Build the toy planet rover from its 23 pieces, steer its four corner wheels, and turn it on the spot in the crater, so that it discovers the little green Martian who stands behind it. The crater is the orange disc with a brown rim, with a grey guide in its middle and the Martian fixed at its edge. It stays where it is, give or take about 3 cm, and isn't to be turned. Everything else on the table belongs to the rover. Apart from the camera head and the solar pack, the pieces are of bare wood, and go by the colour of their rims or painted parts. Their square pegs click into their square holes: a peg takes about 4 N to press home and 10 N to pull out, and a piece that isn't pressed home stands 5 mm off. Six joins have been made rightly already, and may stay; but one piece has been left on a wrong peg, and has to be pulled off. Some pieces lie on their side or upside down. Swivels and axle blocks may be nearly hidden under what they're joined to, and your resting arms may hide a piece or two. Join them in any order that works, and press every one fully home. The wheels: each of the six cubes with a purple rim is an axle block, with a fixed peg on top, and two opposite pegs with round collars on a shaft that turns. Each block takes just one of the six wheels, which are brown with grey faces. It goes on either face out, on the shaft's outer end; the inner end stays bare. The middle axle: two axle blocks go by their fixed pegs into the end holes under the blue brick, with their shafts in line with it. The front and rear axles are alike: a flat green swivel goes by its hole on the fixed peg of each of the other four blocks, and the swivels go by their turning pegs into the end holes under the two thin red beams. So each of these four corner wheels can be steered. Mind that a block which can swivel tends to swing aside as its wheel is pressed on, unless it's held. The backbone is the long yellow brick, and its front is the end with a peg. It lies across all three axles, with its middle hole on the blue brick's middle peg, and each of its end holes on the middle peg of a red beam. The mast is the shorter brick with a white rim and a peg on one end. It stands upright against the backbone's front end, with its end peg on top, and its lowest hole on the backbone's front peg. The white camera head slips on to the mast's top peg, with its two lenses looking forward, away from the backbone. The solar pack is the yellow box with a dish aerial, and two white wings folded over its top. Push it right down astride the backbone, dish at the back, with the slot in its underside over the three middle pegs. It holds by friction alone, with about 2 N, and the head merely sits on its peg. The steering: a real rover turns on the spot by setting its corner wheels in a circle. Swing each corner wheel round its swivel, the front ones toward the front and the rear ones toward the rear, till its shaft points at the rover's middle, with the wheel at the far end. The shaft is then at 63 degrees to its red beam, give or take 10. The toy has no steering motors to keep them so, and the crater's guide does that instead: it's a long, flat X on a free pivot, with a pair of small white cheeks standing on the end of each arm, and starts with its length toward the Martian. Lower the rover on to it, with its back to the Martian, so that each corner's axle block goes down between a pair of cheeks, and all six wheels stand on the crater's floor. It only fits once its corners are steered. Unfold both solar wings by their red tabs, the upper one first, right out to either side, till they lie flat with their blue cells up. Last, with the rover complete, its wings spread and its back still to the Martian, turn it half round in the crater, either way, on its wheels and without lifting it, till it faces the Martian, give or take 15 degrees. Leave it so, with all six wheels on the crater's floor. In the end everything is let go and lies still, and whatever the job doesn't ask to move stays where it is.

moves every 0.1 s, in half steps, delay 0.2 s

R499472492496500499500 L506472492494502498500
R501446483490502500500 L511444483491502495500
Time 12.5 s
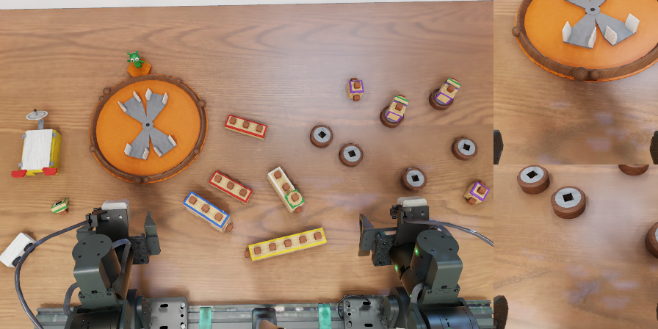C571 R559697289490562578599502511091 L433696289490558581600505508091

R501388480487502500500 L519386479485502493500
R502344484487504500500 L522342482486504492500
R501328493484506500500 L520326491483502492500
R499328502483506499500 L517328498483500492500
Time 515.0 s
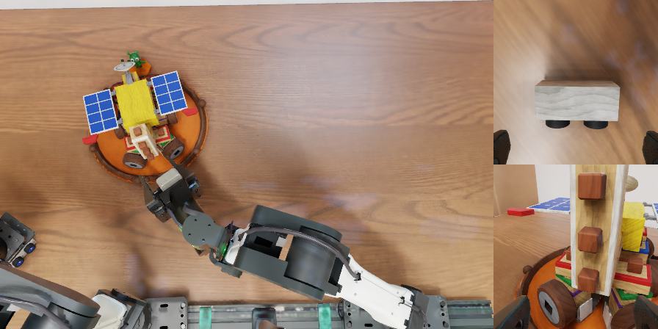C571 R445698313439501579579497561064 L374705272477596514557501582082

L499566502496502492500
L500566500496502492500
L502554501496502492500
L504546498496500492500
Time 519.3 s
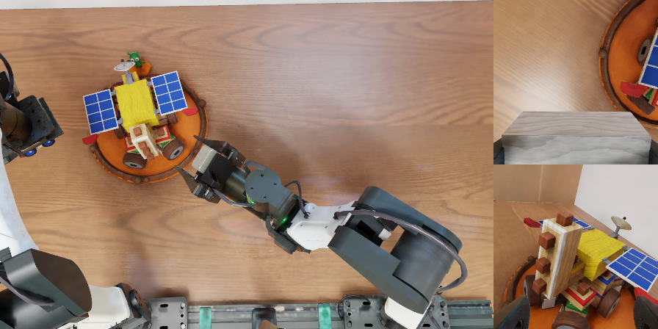C571 R464680316417508556552474581064 L406663318488597520587501549066

R500506500 L639488528499522502490
R500506500 L632492520500520503490
R500506500 L595508509500512503490
R500506500 L563520504500506503490
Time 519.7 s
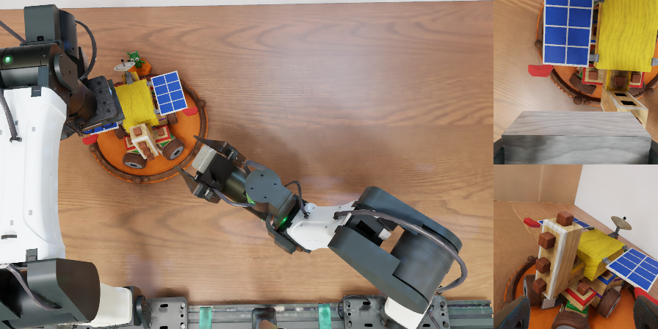C571 R464680316417508556552474581064 L432661324492597522595500532066

R500504500 L526530500
R500504500 L505542494496496502490
R500504500 L497532490495496503490
R500504500 L497520490
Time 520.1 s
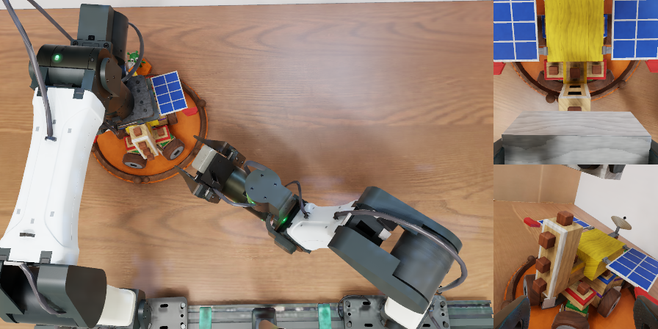C571 R464680316417508556552474581064 L440663326493597524596500528066

R500504500 L496512492
R498504499 L498512493
R498504499 L498512493
L498510493
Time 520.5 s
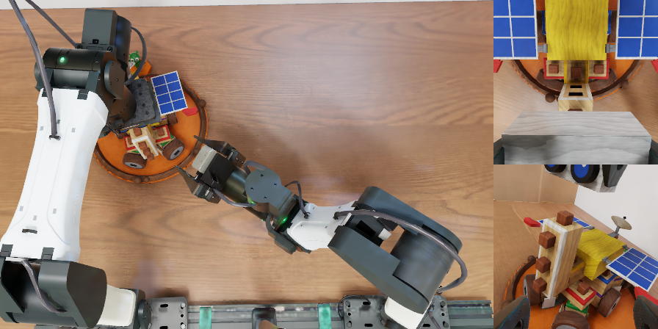C571 R464681316417508556552474581064 L440664326493597523596500529066

L498506493
L498502496
hold
L500496497
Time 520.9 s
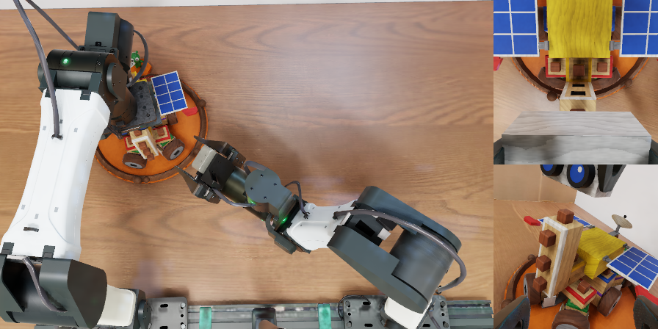C571 R464681316417509556552474581064 L440666325491597521596502529066

L501494498
L501494498
L501496498
hold
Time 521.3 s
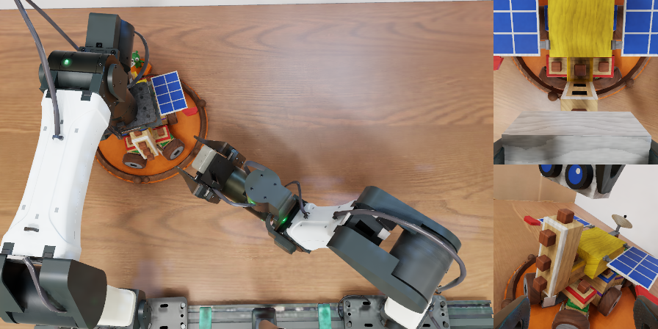C571 R464681316417509556552474581064 L440666325491597522596502529066

hold
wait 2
L500510497501500496490
L502520494501500493490
L503524492501500493490
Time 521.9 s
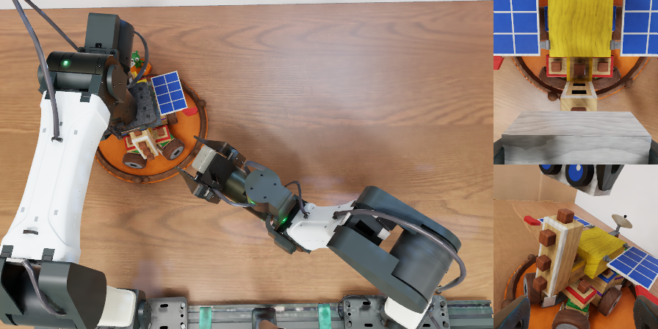C571 R464681316417509556552474581064 L440666325491597523596502529066

L505524494499500492490
L504516498499500494490
L503508500
hold
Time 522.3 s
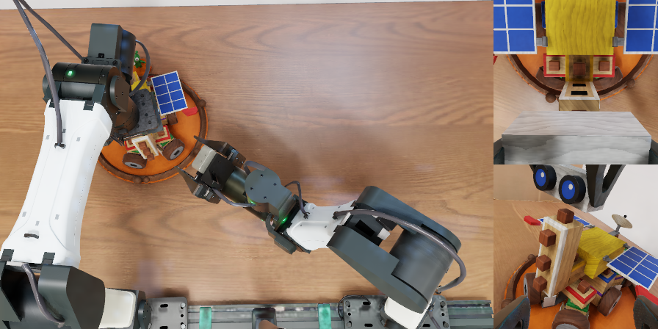C571 R464681316417509556552474581064 L440670324492597523596501529066

hold
hold
L503504500
L500510500
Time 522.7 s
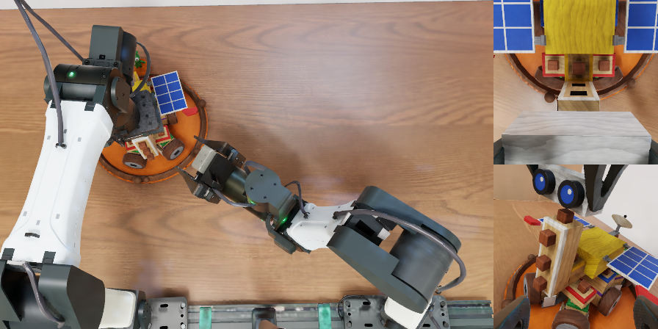C571 R464681316417509556552474581064 L441670324493597523596500529066

L498512499
L498514499
L498512499
L498510499
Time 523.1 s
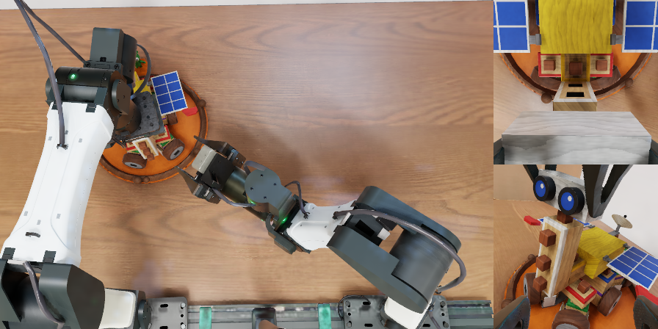C571 R464681316417509556552474581064 L441672324494597523596499529066

L498504499
hold
hold
hold
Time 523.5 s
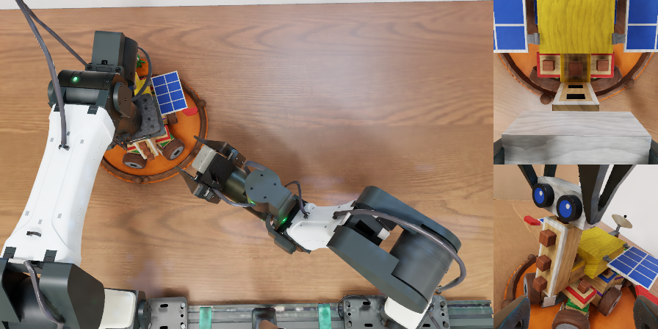C571 R464681316417509556552474581064 L441673324494597523596499529066

L498506499
L498508499
L500512497
L500514497497500500490
L500514497
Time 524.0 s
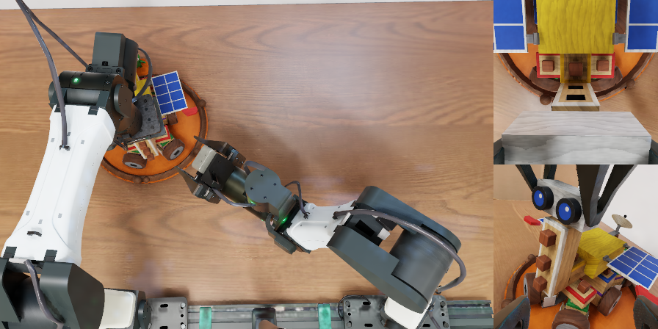C571 R464681316417509556552474581064 L441674324494597523596499529066

L498514496
L498512496
L498512496
L500512497
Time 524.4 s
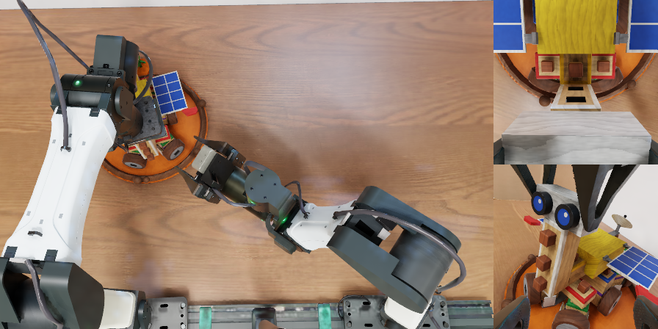C571 R464681316417509556552474581064 L441675324494597524596499529066

L500512497
L498512496
L498512496
L500512497
L500510497
L500510497
L500508497
L500506497
L498502499498500499490
L498500499
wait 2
L500500500500500500520
L500500500500500500520
L500500500500500500517
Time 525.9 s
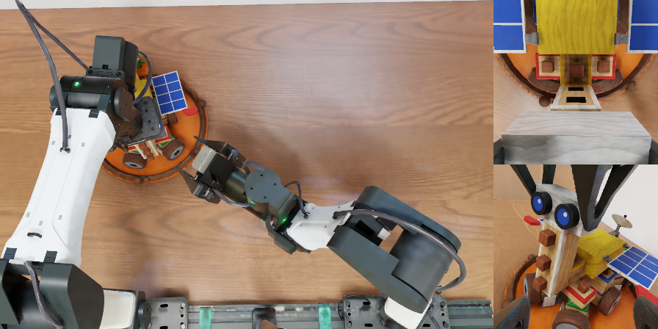C571 R464681316417509556552474581064 L441675324494597524596499529067

L500494503
L500494503
L500494503
R489504494485498503500 L502480501
R480506487467496507500 L502468497
R464500474438496517500 L504442495
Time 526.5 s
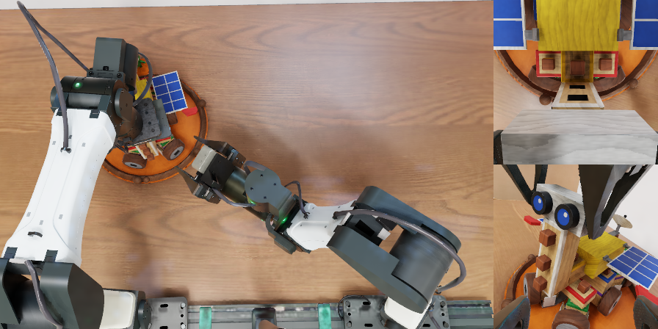C571 R465683315418511556552475582064 L441676323494597523596499529084

R447480461421498529500 L505418497508502499500
R441464461412512540483 L499398502526510500488
R442454470412524547483 L493386505538516500488
R449466487416542551473 L480368502557528505482
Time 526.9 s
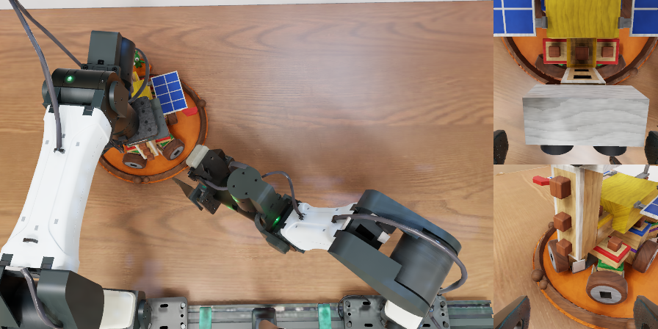C571 R460691310419533548553508584055 L441668321494597522596499529078

R457480506421558552480 L472354503573540512487
R461496517427570554472 L475370496568542518494
R468524521429576551481 L482406484551538523500
R474528520432580553483 L496460489526528518500
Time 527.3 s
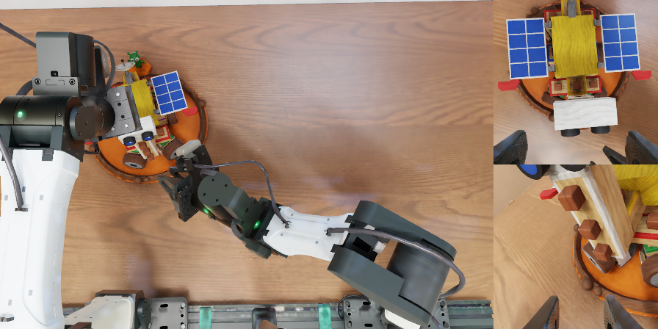C571 R451690307422536551563551559017 L436645322496582557598493516061

R475516521437580560491 L501492496508520512500
R470492525440578572500 L504504498499512507500
R465478528441576581500 L503502500501508506500
R460468527442572586500 L503500500500506503500
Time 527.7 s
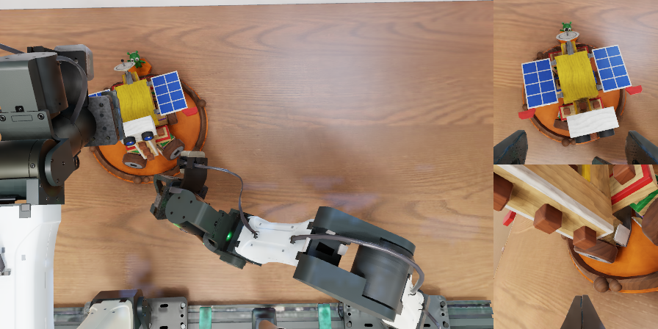C571 R444696307435540565561578514000 L435640320497575566600498506061

R456462524445566589500
R464464517454556581500
R472470513463546570500
R485480509477532545500
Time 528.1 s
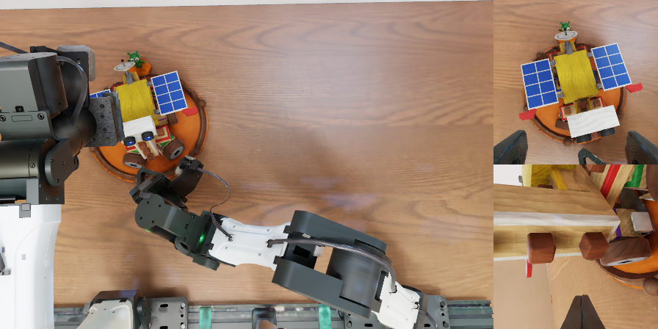C571 R436692311443535574525594474000 L435640320498575566600499504061

R493486505488520528500
R498490503496512515500
R497490500499508507500
R496490499501504506500
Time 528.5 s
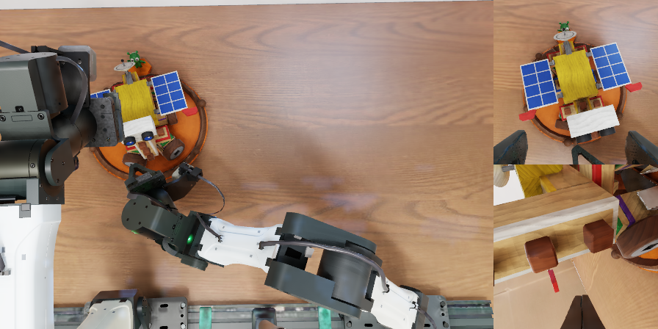C571 R435690312446533577504593463000 L435640320498575566600500503061

R494490498
R496492499
R497492500
R497496500
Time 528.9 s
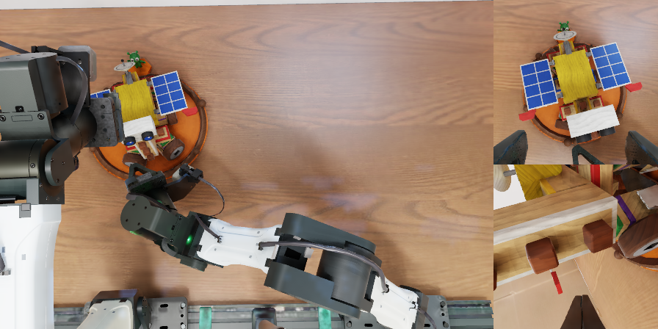C571 R435690312447533578502593463000 L435640320498575566600500503061

hold
hold
hold
hold
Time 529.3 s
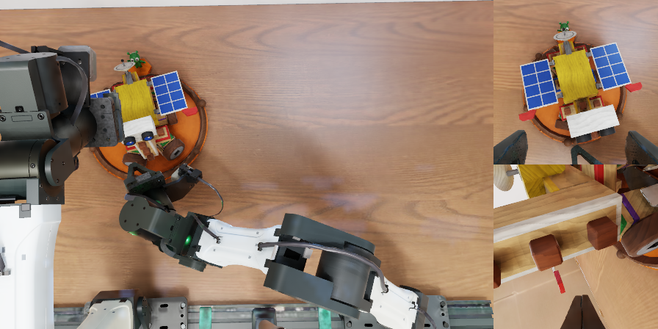C571 R435689312447532579501593463000 L435640320498575566600500503061

R494498508
R489496517
R484496530
R481498541
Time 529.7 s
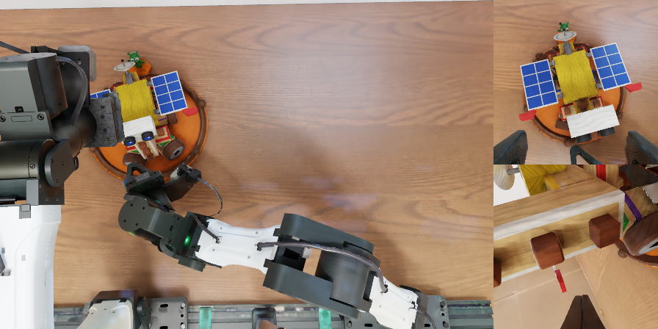C571 R433688313447531579500593463000 L435640320498575566600500503061

R489504543
R501506541501498496500
R514508531502494494500
R518508522503492492500
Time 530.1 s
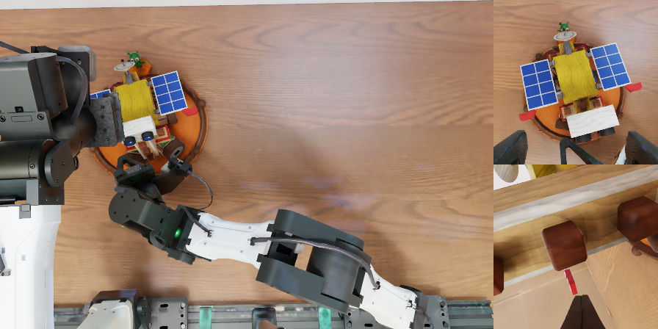C571 R430687317447530579499593464000 L435640320498575566600500503061

R525510517506488489500
R536516513507484485500
R541512512510480485500
R540498511512478484500
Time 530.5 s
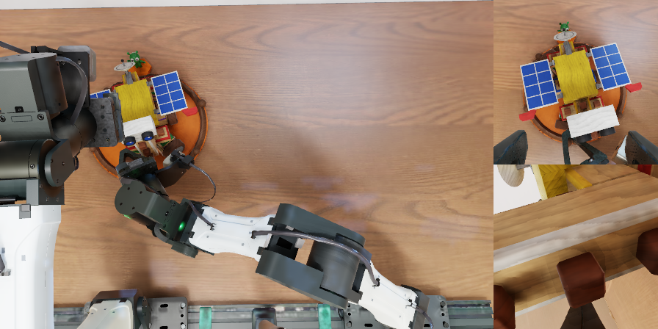C571 R432689319444529578501594466000 L435640320498575566600500503061

R540482514513480487500
R545474518515484491500
R550474524514488496500
R554474528512490497500
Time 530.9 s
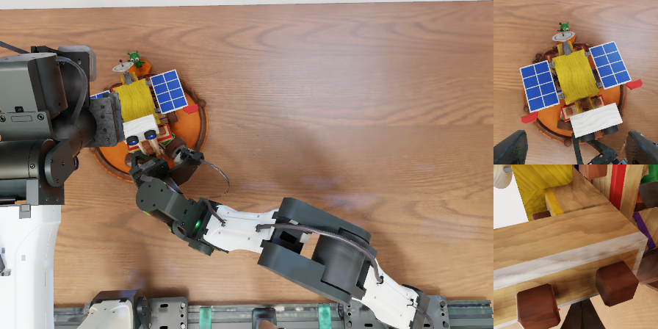C571 R436692319438528574510595472000 L435640320498575566600500503061

R555476533511492499500
R557476538510494500500
R557476540508496499500
R556476542507496498500
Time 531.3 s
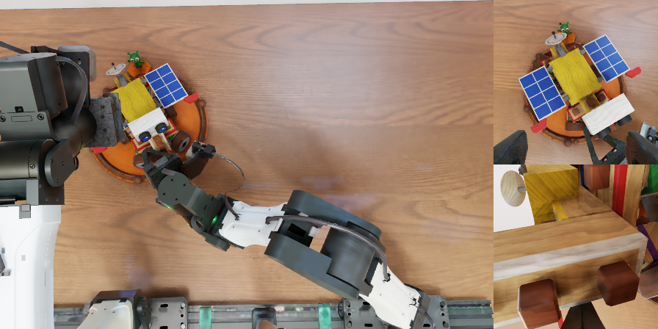C571 R441692322435524572510597477000 L435640320498575566600500503061

R553474542508494496500
R547474540508490493500
R543474539510486490500
R537472537510482490500
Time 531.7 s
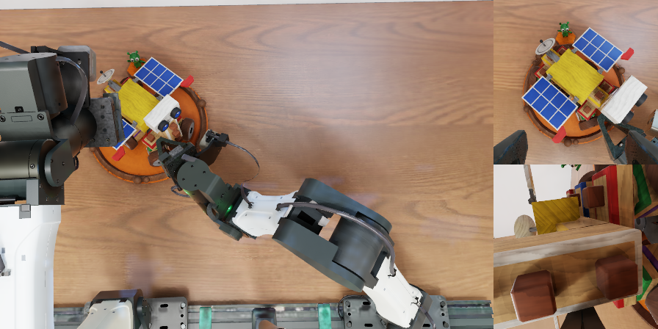C571 R448692328434524572512597479000 L435640320498575566600500503061

R534474537511478493500
R533474536509478495500
R527474537506478499500
R525474540502478504500
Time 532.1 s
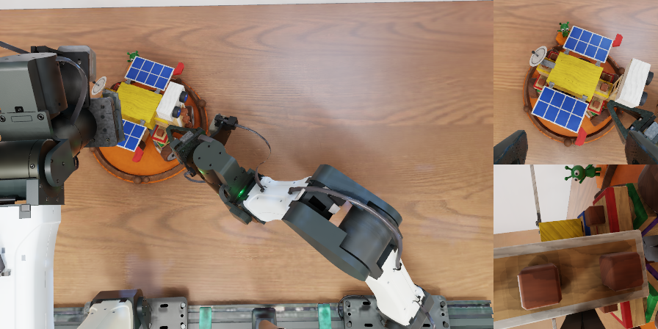C571 R452692335430525567517597482000 L435640320498575566600500503061

R518474542495476509500
R512474546493476512500
R507478546489476514500
R504492544484474513500
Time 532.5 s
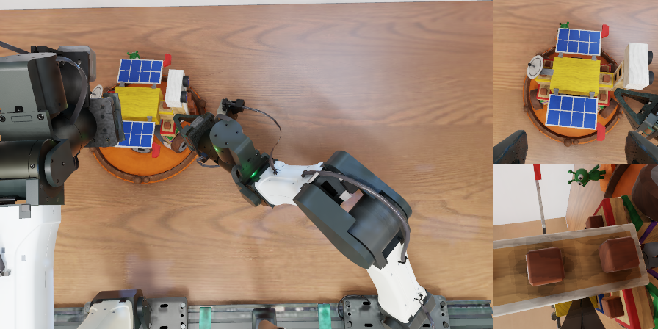C571 R455690341423523560516597483000 L435640320498575566600500503061

R499496540484472510500
R497498539486470512500
R495498535490468510500
R492498532491468508500
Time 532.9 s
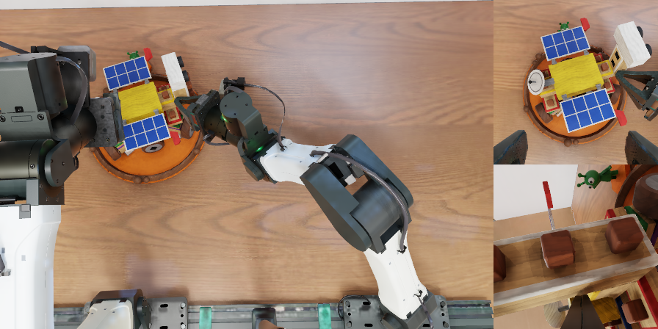C571 R455689349416522550512597478000 L435640320498575566600500503061

R492498527493468505500
R493498522498468503500
R495498519500468503500
R496498515503468502500
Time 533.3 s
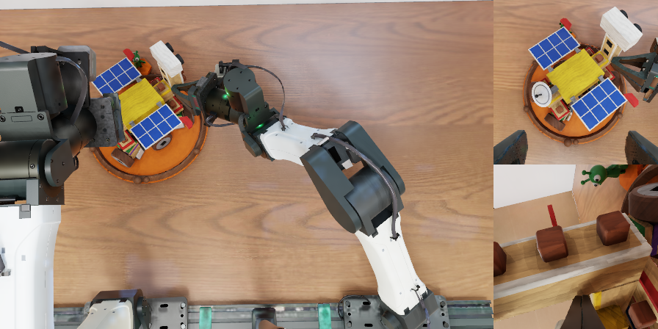C571 R452689356410521538512596476000 L435640320498575566600500503061

R500498510506472502500
R504500508504476501500
R508500503504482501500
R510498500503488500500
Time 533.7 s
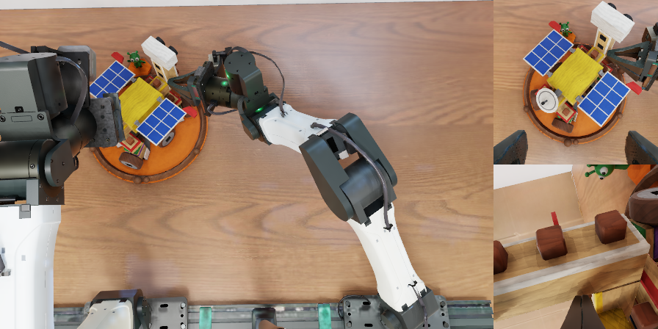C571 R451689358406519527513597478000 L435640320498575566600500503061

R511500499503492500500
R512500502503494500500
R512500502500494500500
R510500503
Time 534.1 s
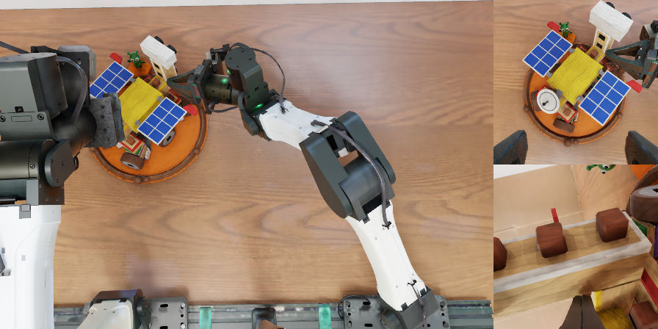C571 R450689358405519524514597479000 L435640320498575566600500503061

R510500503
R508502503
R504504501
hold
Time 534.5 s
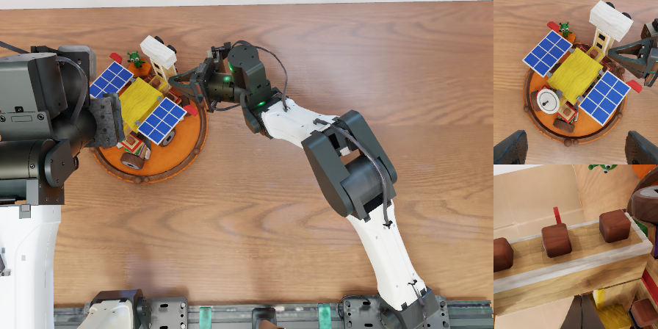C571 R452688359404518523514597480000 L435640320498575566600500503061

hold
hold
hold
R505498497 L500476484
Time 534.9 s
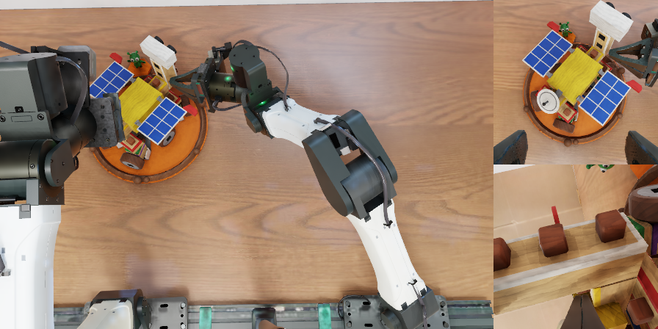C571 R452689358404518522514597480000 L435640320498575566600500503061

R511498493 L500452467
R528490487 L499426446500502500500
R543482481 L500404439504504498500
R557456476503500500514 L494452469496510492488
R559414478510500503509 L490504510491518485488
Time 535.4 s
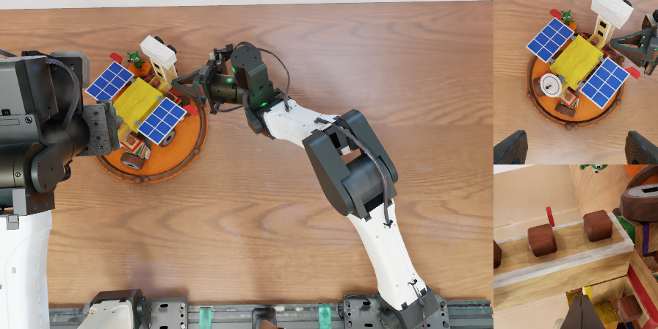C571 R455693357405522521516596476000 L434634312498579561600499505061

R540386478522500502525 L478576544478524473485
R524388473526498500518 L473620563473532463490
R506404469529498495530 L464648561479534450485
R499416469530500491521 L462648551489534440490
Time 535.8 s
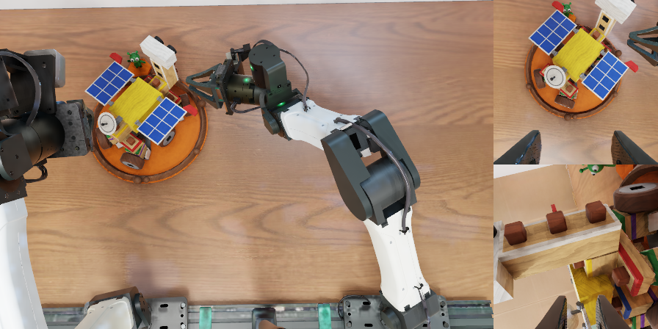C571 R462683356405521523516597481028 L427641315508583555599487504040

R494426462536502487520 L455638531506526431484
R489424459544504484512 L453630521520520427488
R484442439562502473506 L446618501539508421485
R483458428580502464500 L439608490555496418490
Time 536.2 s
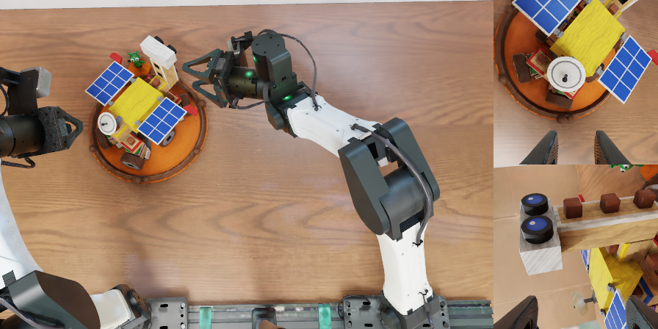C571 R463674353406524525523597493059 L414668320538579548590456502018

R492480420597500452500 L444586481564484428489
R500496416604500442500 L450566483570474441494
R516504418611498434500 L478542508558480462500
R525504423611496430500 L500530528541486474500
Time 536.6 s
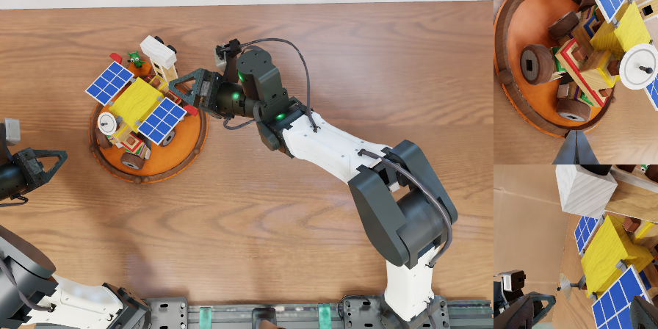C571 R459673340411531532542585532060 L402690316555548569567426498000

R537506427610492426500 L527516550523494480500
R545506431606492424500 L549514557505498474500
R546504442592492432500 L564504558495500468500
R544502454577494441500 L565494554492498465500
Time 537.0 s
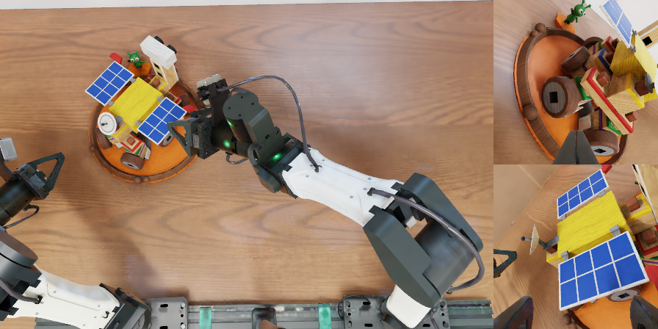C571 R462678326421541544560540570060 L400696323549532581570430485000

R537496476551498461500 L557484540490498467500
R527494488531502476500 L552480528489498469500
R519490492519502489500 L533486516490498474500
R514490488509502495500 L521492506491498483500
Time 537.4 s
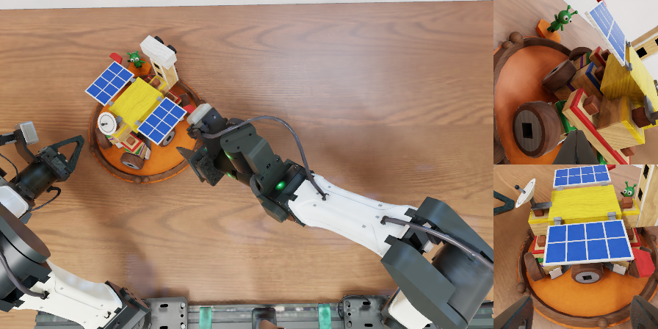C571 R466680322428544553561503579060 L408695331552526581564425483000

R511488486506502499500 L512496502492500488500
R510486485 L509494502497500495500
R507488488 L508492503
R503492492 L508492503
